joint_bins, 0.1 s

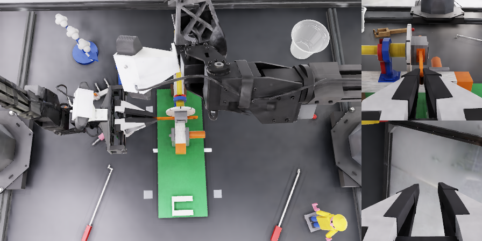R joints 2 12 -14 -55 85 -9, 155 -23 339, 81 14 -58, 56 16 82, 19. L joints 14 22 62 13 -83 -2, 55 65 108, 3 -100 -2, -100 -3 1, 4. Camera -156 -7 800, 29 1 -96, -1 -100 -1

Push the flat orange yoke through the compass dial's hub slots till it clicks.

128 128 128 128 128 128 83 128 128 126 128 130 128 0
